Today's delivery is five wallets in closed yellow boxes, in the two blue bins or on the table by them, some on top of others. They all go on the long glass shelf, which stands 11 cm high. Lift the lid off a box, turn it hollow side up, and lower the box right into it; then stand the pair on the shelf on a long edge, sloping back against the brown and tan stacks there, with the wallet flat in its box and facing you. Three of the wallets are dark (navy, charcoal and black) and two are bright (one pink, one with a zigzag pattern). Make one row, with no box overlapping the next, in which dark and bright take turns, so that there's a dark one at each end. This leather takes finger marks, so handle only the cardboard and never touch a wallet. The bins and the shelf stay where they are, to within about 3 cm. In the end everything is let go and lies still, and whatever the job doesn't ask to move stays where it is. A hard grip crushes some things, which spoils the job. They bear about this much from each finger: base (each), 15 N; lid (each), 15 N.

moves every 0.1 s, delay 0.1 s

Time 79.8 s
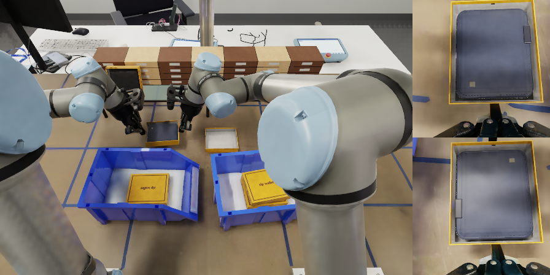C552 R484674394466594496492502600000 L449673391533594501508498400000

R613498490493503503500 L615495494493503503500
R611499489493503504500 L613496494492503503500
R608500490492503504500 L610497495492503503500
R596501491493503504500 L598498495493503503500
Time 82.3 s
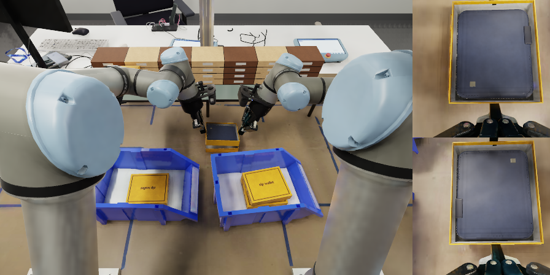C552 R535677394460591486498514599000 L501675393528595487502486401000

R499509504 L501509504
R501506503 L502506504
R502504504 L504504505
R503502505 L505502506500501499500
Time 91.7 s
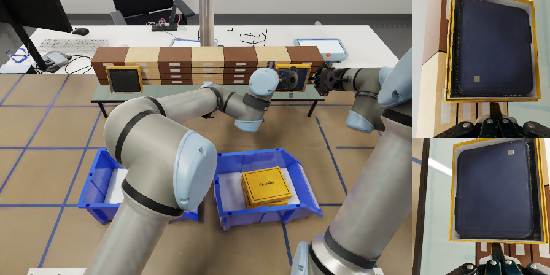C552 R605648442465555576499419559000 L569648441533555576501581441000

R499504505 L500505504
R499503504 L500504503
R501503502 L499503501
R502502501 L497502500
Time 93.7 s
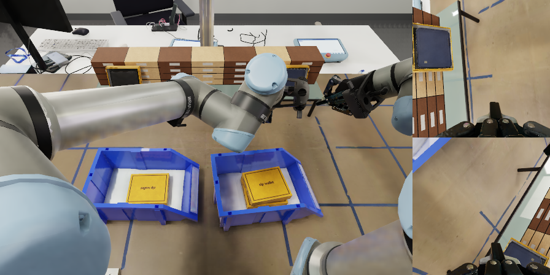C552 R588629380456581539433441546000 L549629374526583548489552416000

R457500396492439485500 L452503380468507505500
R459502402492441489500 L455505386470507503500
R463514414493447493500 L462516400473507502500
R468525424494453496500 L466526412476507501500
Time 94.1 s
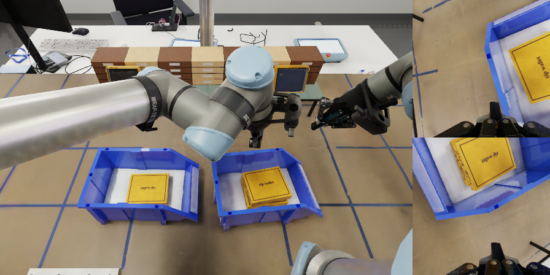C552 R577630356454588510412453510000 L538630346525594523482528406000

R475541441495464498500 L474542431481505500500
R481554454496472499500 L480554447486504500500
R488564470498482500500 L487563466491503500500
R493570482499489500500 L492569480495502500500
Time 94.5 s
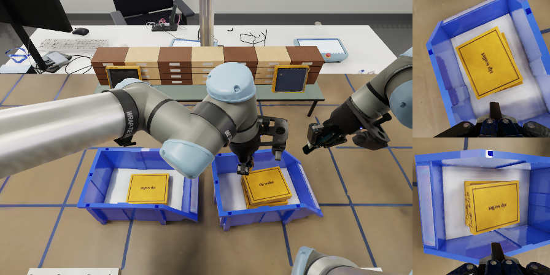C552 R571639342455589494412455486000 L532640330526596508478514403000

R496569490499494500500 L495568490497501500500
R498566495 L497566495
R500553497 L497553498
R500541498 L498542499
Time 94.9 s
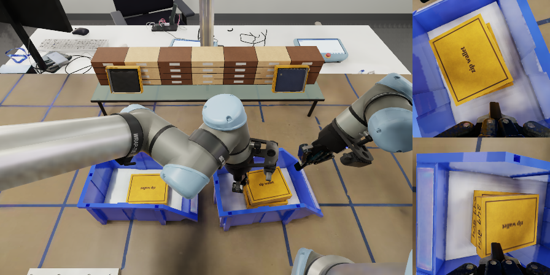C552 R570655340456589491413455482000 L531656328526596505477512403000

R501527499 L498527500
R501516499 L498517500
R501509499 L498510500
R501505499 L498505500
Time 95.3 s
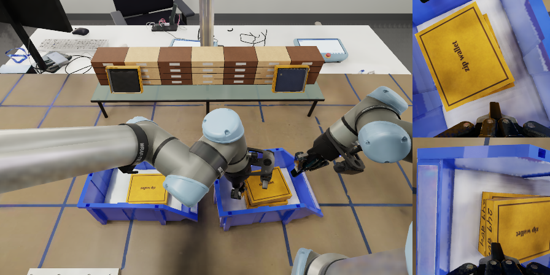C552 R570661340456589491413455482000 L531662327526596505477511403000

R501503499 L498503500
L499502500
L499502500
hold
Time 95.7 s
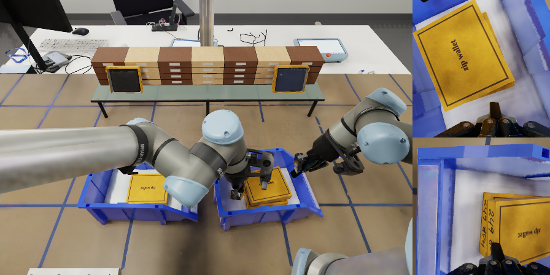C552 R570662340456589491413455481000 L531663327526596505477511403000

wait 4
R499502500 L500502500
R499505500 L500505500
R499509500 L500509500
R499512500 L500512500
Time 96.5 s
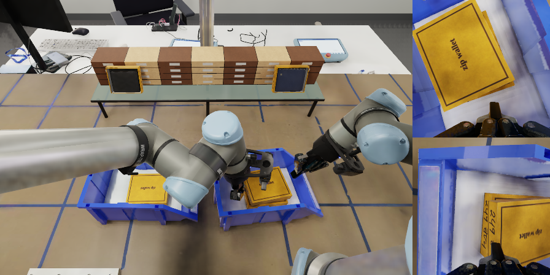C552 R570663340456589490413455482000 L531664327526597505477511403000

R499514500 L500514500
R499512500 L500512500
R499513500 L500513500
R499513500 L500513500
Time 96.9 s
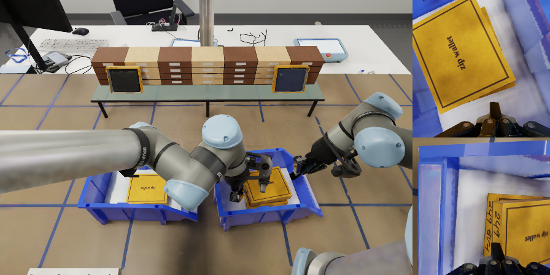C552 R570666340456589490413455482000 L531667327526597505477511403000

R499513500 L500513500
R497511500 L502511501
R496509499 L504509501
R494506499 L506506501
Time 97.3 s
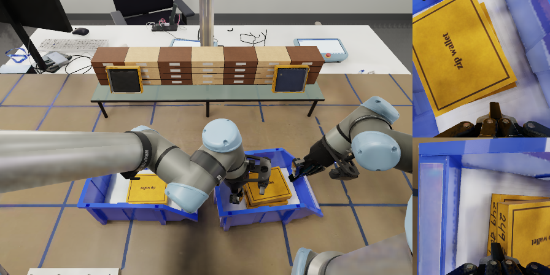C552 R570669340456589490413455482000 L531670328526597505477511403000

R492504499 L508503501
R493502499 L508501502
R494501499 L506499502
R495500499 L504499501
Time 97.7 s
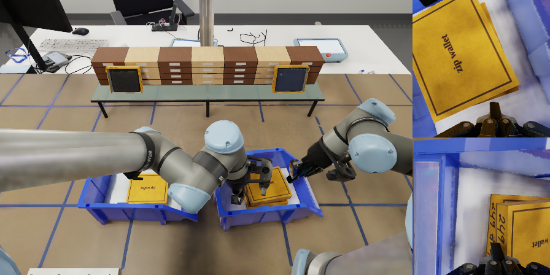C552 R569670340456589490413455482000 L532671328525597505477511403000

R497500500 L503499501
R498500500 L502499500
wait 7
R499496500 L500496500
R499493500 L500493500
R499483500 L500483500
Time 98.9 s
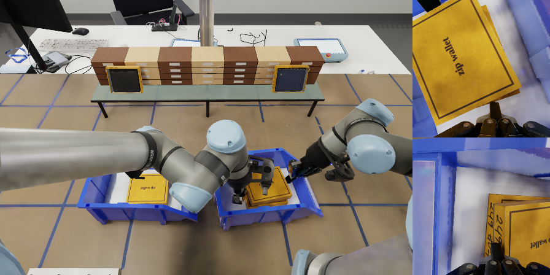C552 R568670339456589490413455482000 L533671328525597505477511403000

R500474500 L500474501
R500463500 L500462501501503499500
R500454500 L500453501502505499500
R500446500 L500445502506516497500
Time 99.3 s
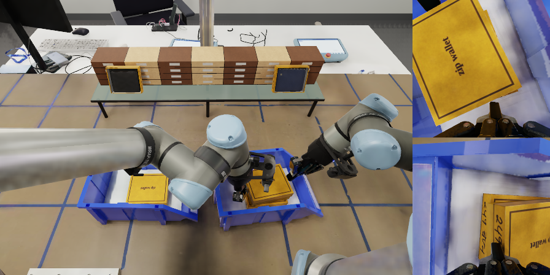C552 R568663339456589490413455482000 L533664328525597505476511403000

R500440500 L500440504509526495500
R499437503 L499438508515540493500
R497436505 L497437512520551492500
R493440511500501500500 L494440520525559491500
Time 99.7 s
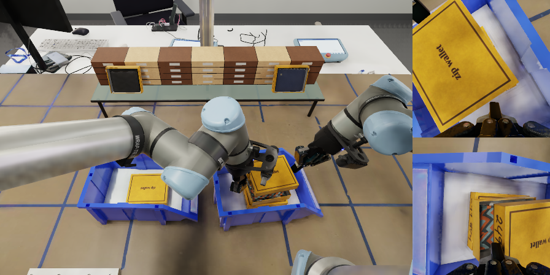C552 R568649340456589490413455482000 L533650329531595506455520413000

R490444517 L490444527528564491500
R484454525500502500500 L486453535528562491500
R480463532500503500500 L482461542528558492500
R475475540500503500500 L477473549523546494500
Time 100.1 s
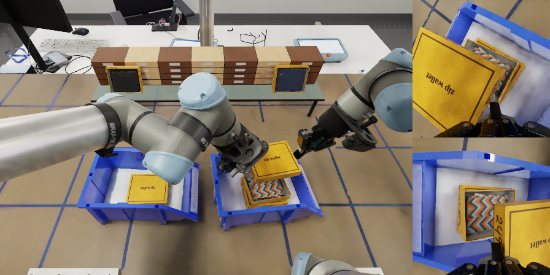C552 R565637344456589491412455483000 L530638336541591508421540453000

R471484546500504500500 L473482554518536495500
R466491553500504500500 L468489561512525497500
R463495559500504500500 L465494565507516498500
R460498564500505500500 L461497570504511498500
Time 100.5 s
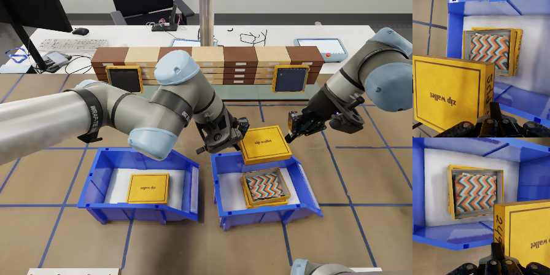C552 R559633356456589492412455486000 L524634349547588508414547483000

R458499568500505500500 L459499573502508499500
R456500570500505502500 L457499576501507498500
R455500572500505503500 L456500578500506497500
R455500573500505507500 L455500579501506494500
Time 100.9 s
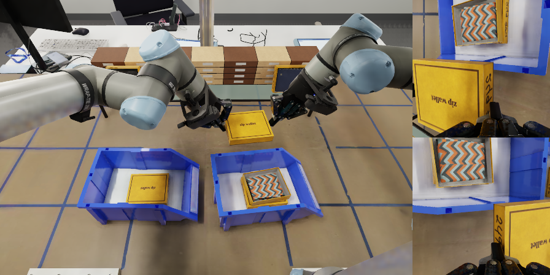C552 R549633372455589494411455489000 L514634367548587506413548489000

R455500573500505510500 L456500579501506491500
R456500571499505513500 L457500577501506488500
R457501569499505516500 L458500575501505485500
R459501565499505518500 L461500570501505483500
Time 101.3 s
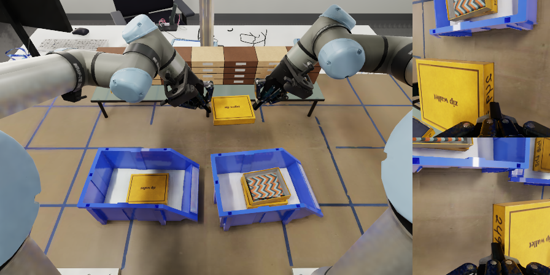C552 R539633389448585496415447493000 L504634386555584504417555494000

R461501562499505519500 L463500567501505482500
R465501556499504520500 L467500560501504482500
R468501551499504520500 L470500554501504482500
R473501543499503518500 L475500545501503484500
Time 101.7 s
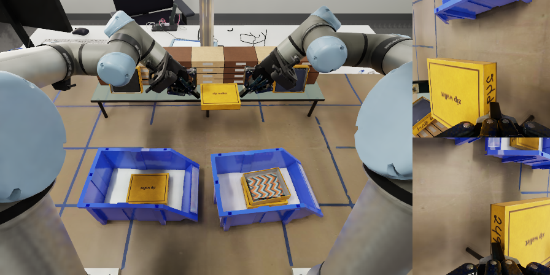C552 R530634403435576497424435497000 L495634402566575502425566497000

R478500536499503516500 L479500538501502485500
R484500527500502512500 L485500529501502488500
R488500520500501509500 L489500521501501491500
R493500513500501506500 L493500513500501494500
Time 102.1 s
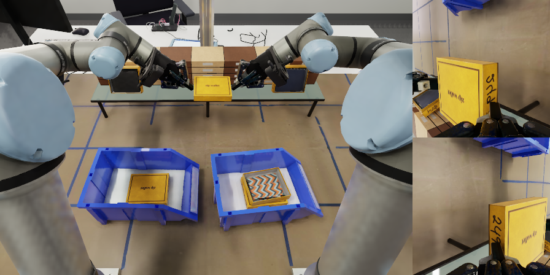C552 R525634411426567498433426499000 L490634411574567501433574499000

R496500508500500504500 L496500507500501496500
R498499505 L498500504
R499499503
R500499502
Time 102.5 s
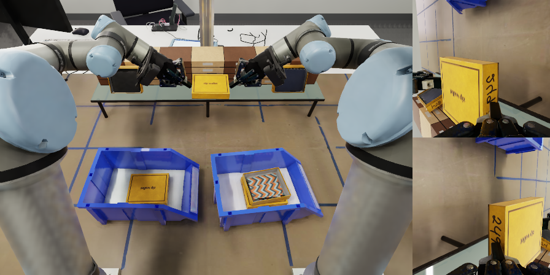C552 R523634413424565498435424499000 L490634412576565500435576499000

hold
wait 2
R500500501500500502500 L500500500500500498500
R500500501500500503500 L500500500500500497500
R500500501500500508500 L500500500500500492500
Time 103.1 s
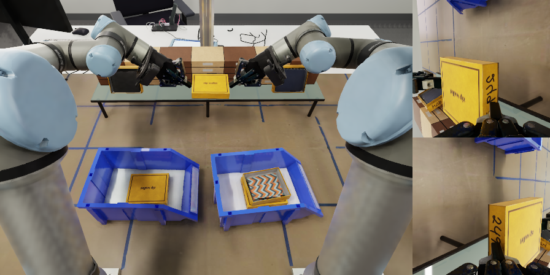C552 R523634413423564498436423499000 L489634413577564500436577499000

R500500501500500512500 L500500499500500488500
R500501501500500517500 L501501499500500482500
R500501501500500521500 L501501499501500478500
R500501501500501524500 L501501499501500476500
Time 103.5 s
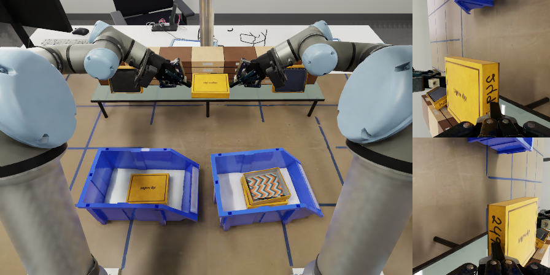C552 R523634413417555498445417499000 L490634413583555500445583499000

R500501501499501526500 L501502499501500474500
R500501501496502524500 L501501499497498476500
R500501500492503522500 L501501499493497477500
R500501500484506517500 L501501499484494482500
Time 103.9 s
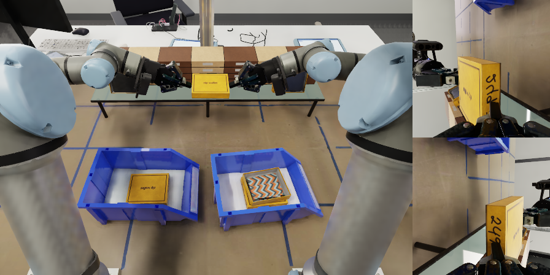C552 R523634413407537498463407501000 L490634413593537500463593498000

R500501501476508513500 L500501499477492486500
R500500501466511507500 L500501500466489491500
R500500501457513504500 L500501500457487494500
R501500501447515501500 L500501500446484497500
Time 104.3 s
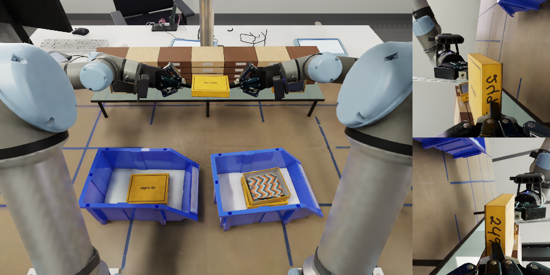C552 R523634413404527498473407524000 L490634413596527501474593476000

R501500501439517500500 L500501499439483498500
R500500501431519499500 L500501499430481498500
R500500501425520498500 L500501499425479498500
R499500501420522498500 L501501499419478498500
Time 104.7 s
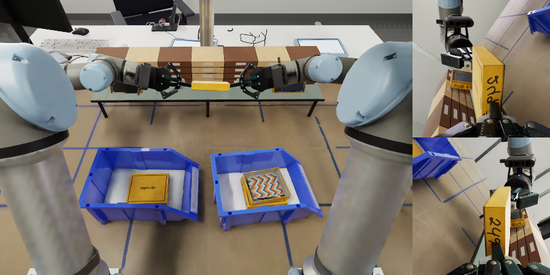C552 R523634413403526498481432571000 L490634413596526501482568429000

R499500501416523498500 L501501499415477498500
R500500501413523498500 L501501499413476498500
R500500500410524498500 L500501499411476498500
R500500500409524498500 L500501499410476498500
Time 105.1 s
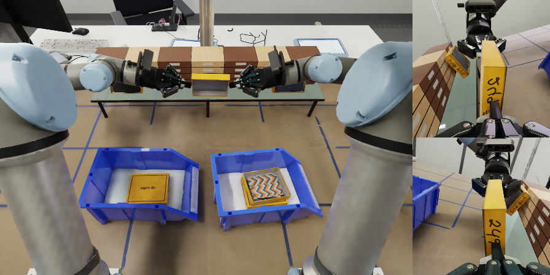C552 R523634413403526499496492600000 L490634413597526501499508400000

R501500500409524498500 L500501499409476498500
R501500500411524498500 L500501499411476498500
R500500500413523498500 L500501499413477498500
R500502500419522498500 L500502499419478499500
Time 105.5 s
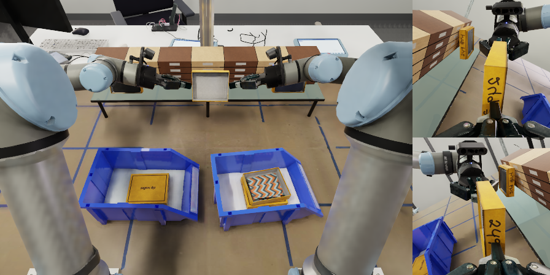C552 R523634413403526499514557581000 L490634413597526501516442420000

R500504499424520498500 L501504498425480499500
R500511496435518498500 L501510495435482499500
R500517493444515498500 L501517492445485499500
R500528488456512496500 L501528488456488502500
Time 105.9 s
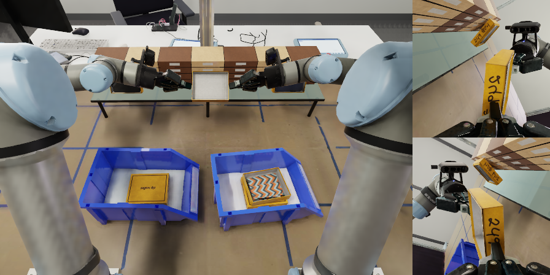C552 R523635413403526499524592531000 L490635412597526501525408470000

R500536485465510494500 L500536484465490504500
R501545481476507490500 L500545480475493509500
R501552478483504486500 L499552477483496513500
R502557475488502482500 L499558474488498518500
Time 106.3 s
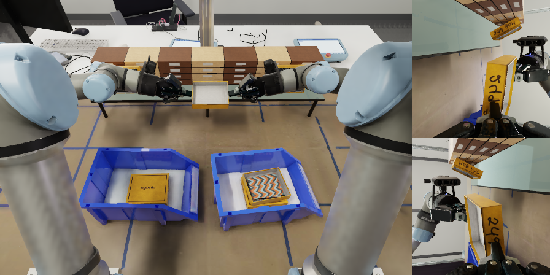C552 R523644409405531498531595502000 L490644408595531501531405498000

R502561473491500478500 L499561473491499521500
R502562473493500476500 L499563472492500523500
R502562472494499475500 L499563472492501524500
R501559474495499477500 L500560473493501523500
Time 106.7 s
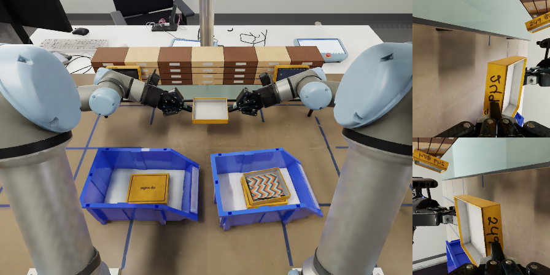C552 R523659403412547495547588495000 L490658402588547498547412505000

R501556475495499478500 L500557474494501521500
R501549479496499483500 L500550477495501517500
R501544481497499487500 L500544480497501512500
R500533486498499492500 L501533484498501508500
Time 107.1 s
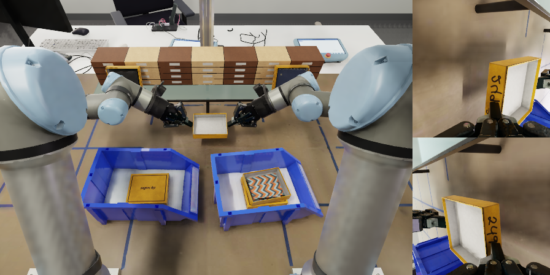C552 R523671397421561493561579492000 L490671396579561495561421509000

R500525489499499495500 L501525488499501504500
R500516493 L501516492
R500510496 L501509494
R500505497 L501505496
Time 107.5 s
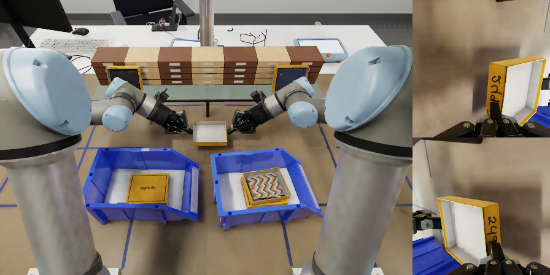C552 R524677395424564492564576492000 L489677394577564494564424509000

R500503499 L501503497
R500502499 L501502498
L500501498
L500501498
hold
R500503499 L500503498
R500505499 L500505499
R500511500 L500510499500500501500
R500516500500500501500 L500515499
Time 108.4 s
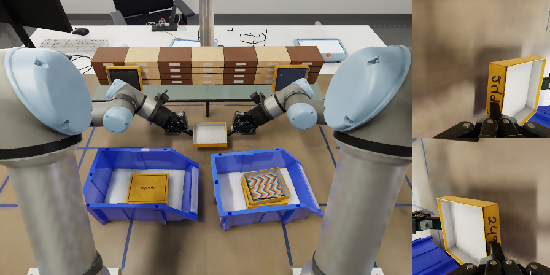C552 R524678394424564492565576492000 L490678394577564493564424509000

R499520500 L500519499
R500523500 L501522498
R500522500500500502500 L501521498500500501500
R500520500 L501519498
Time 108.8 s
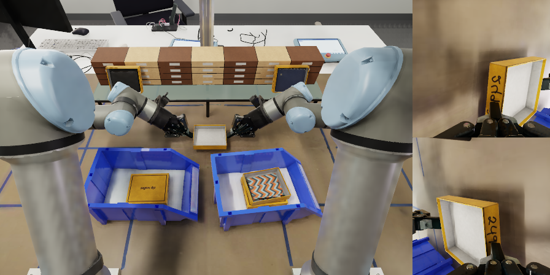C552 R523683394423564492564576492000 L489682394576565494565424509000

R501515500 L500514498
R502510500 L499509498
R505506500 L496505498
R507503500 L493503498
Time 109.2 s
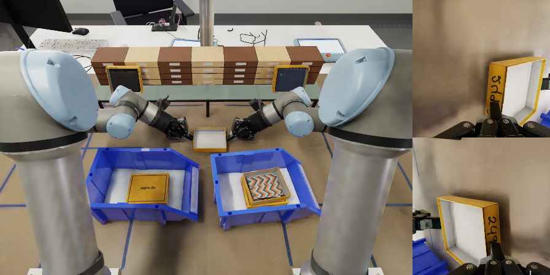C552 R524686394423563491563577492000 L489685394576565494565425509000

R507494500 L493494498
R507486500501500500500 L493486499
R505469501505496499500 L495469498504503502500
R504454501508493498500 L497454498507505503500
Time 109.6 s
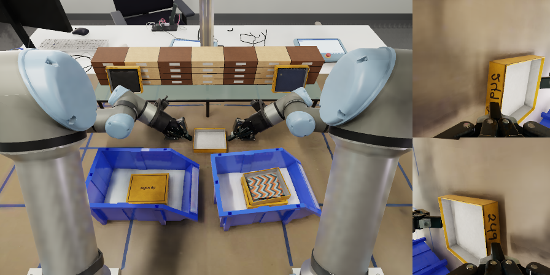C552 R525684394422562491563577493000 L488683393576565493565425509000

R504439500514487496500 L498439497514510505500
R505428501520481494500 L500428495519514507500
R511422492526474492500 L507422486524519509500
R517419484531468491500 L513420477528523511500
